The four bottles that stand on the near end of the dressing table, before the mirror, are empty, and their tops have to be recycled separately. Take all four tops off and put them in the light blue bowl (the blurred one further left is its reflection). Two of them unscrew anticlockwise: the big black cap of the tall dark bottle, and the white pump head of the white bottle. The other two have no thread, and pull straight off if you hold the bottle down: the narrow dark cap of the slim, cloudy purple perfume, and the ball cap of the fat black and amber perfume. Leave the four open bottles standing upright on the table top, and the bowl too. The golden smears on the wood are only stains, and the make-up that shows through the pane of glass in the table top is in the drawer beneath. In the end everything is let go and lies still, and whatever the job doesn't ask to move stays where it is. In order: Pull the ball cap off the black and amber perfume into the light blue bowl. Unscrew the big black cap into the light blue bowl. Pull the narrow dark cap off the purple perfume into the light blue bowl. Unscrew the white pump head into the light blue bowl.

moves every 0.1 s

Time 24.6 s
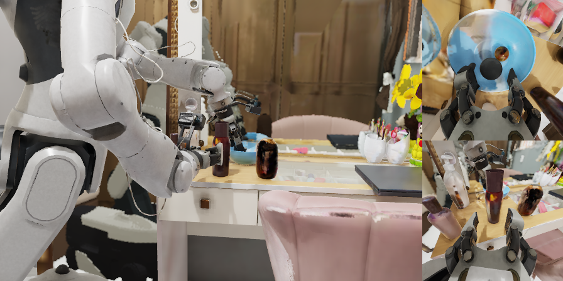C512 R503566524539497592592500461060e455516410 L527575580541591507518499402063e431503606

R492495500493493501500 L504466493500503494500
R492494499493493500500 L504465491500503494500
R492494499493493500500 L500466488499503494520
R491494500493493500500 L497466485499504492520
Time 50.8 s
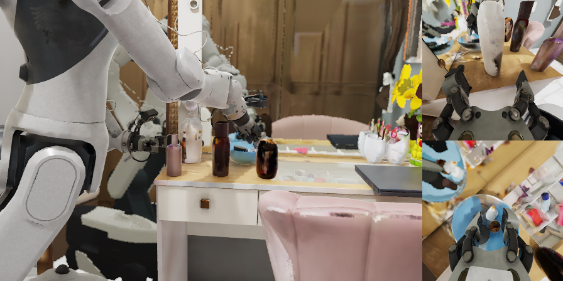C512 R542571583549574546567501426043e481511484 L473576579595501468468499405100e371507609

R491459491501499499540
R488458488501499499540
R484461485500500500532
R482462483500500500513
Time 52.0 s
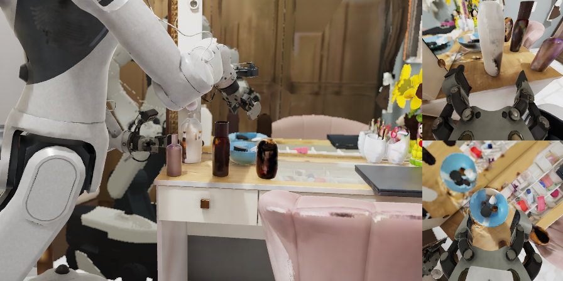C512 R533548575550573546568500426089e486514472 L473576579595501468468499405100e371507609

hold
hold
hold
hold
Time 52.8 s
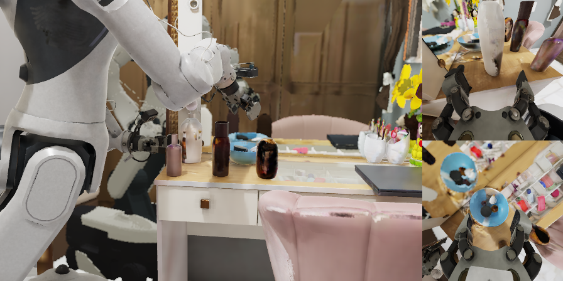C512 R532548575550573546568500426089e486514471 L473576579595501468468499405100e371507609

hold
hold
hold
hold
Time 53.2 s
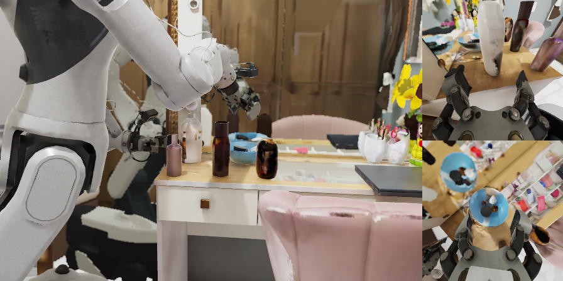C512 R532548575550573546568500426089e486514471 L473576579595501468468499405100e371507609

done
